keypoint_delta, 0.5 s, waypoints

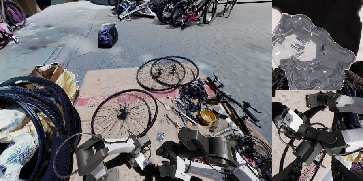R 101 588 153, -74 67 8, -67 -74 1, 43. L -18 880 200, 5 99 -9, -74 -2 -67, 78. Camera 894, -2 72 69, 100 2 0

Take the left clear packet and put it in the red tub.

R500500500503503500497497500 L456376470635486483586443504
